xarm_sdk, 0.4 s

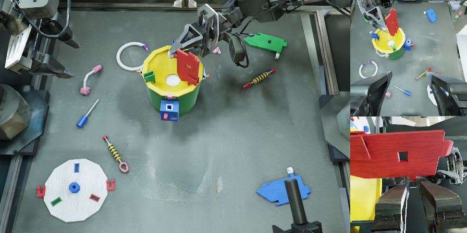R 99 26 207, -67 74 -2, -2 0 100, 10. L 4 217 308, 0 -64 -77, -100 0 0, 62. Camera -374 3 836, 44 2 -90, 3 -100 -1
right.set_servo_cartesian([99.1, 25.8, 207.0, 91.0, 1.0, -137.8])
right.set_gripper_position(130)
left.set_servo_cartesian([4.1, 217.1, 308.4, 179.8, -39.7, -89.8])
left.set_gripper_position(834)

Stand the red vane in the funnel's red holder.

right.set_servo_cartesian([98.5, 24.7, 203.9, 91.1, 0.7, -137.9])
right.set_gripper_position(0)
left.set_servo_cartesian([4.2, 217.1, 308.3, 179.8, -39.7, -89.9])
left.set_gripper_position(846)
